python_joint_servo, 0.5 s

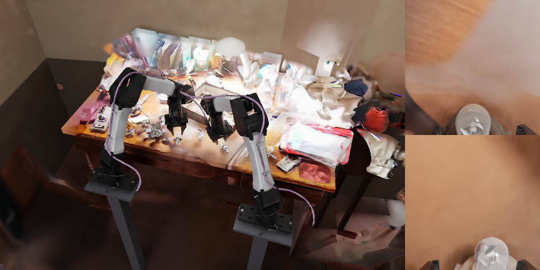R joints 43 122 89 -53 12 5, 331 -52 37, 20 -9 -98, 59 -79 19, 35. L joints -25 114 79 -56 2 -50, 321 153 39, -3 -3 -100, 41 -91 1, 35. Camera -674 -285 1038, 69 22 -68, 30 -95 0
right.servo_j([0.748, 2.133, 1.560, -0.918, 0.202, 0.087])
right.gripper.move(0.035)
left.servo_j([-0.441, 1.990, 1.372, -0.970, 0.035, -0.868])
left.gripper.move(0.035)

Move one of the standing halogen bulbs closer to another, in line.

right.servo_j([0.731, 2.169, 1.553, -0.876, 0.203, 0.073])
right.gripper.move(0.034)
left.servo_j([-0.442, 2.004, 1.334, -0.912, 0.018, -0.870])
